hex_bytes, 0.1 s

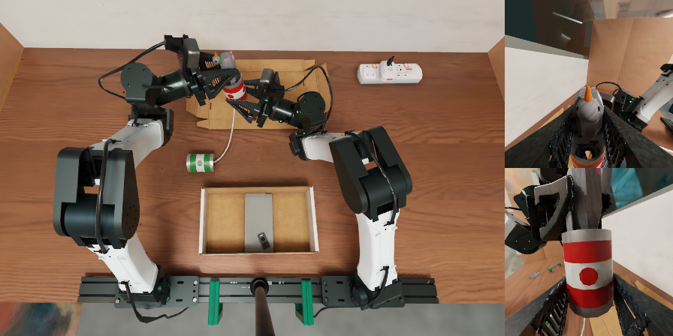R -33 587 394, -95 -17 27, 27 4 96, 52. L -41 499 402, 94 -11 32, 31 -12 -94, 37. Camera 790, 1 95 32, 100 -1 0

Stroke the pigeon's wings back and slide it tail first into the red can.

80080080080080080093D800800800800800800C8F
